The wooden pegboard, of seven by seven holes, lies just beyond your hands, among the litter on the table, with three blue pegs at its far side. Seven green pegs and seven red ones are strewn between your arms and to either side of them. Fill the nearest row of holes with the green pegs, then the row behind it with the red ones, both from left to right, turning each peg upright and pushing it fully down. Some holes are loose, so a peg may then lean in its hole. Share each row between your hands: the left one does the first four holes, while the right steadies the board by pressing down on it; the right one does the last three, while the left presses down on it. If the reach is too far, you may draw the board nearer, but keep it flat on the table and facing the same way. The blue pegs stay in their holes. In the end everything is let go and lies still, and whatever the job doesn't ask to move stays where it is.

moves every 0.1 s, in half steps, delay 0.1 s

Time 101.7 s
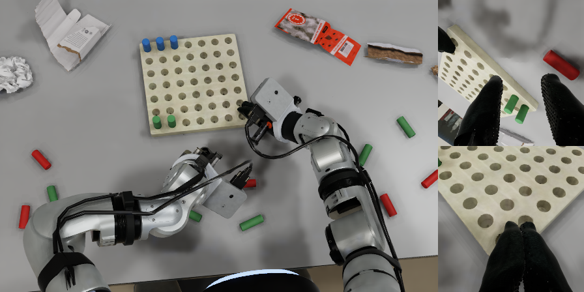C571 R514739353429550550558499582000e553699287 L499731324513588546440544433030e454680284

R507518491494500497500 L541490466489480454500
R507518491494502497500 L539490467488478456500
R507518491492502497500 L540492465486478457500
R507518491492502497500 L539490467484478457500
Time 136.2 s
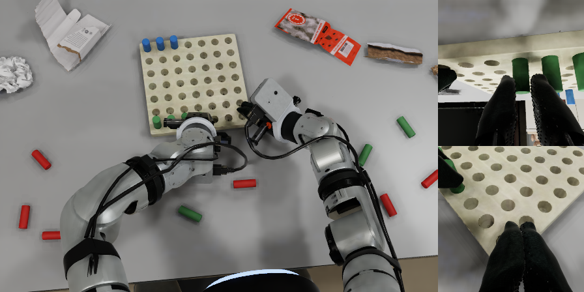C571 R514739353429549550557498582000e553699287 L496736347500577564400499502012e466679290

R509518491494502497500
R508518489492502497500
R508520489492502497500
R507504491493502495500
R509488491495502495500 L500500500
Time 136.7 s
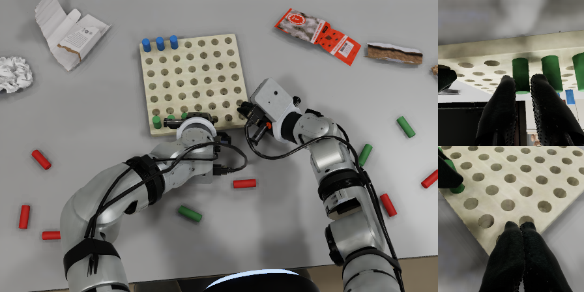C571 R514739353430550551558499582000e553699287 L496736347500577564400499502012e466679290

R507472491494500497530 L500498498
R507460497498500500530 L501498496
R500462502502500500522 L501498496
R495458505 L501500490
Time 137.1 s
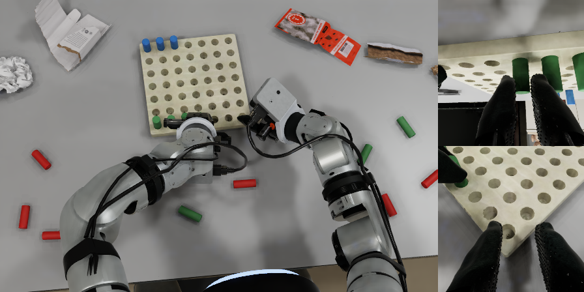C571 R516737351432555548558501581028e556700285 L496736347500577564400499502012e466679290

R497460506 L502500488
R499464506 L502498488
R497466506503498505500 L504500486
R497470506503500505500 L504500484
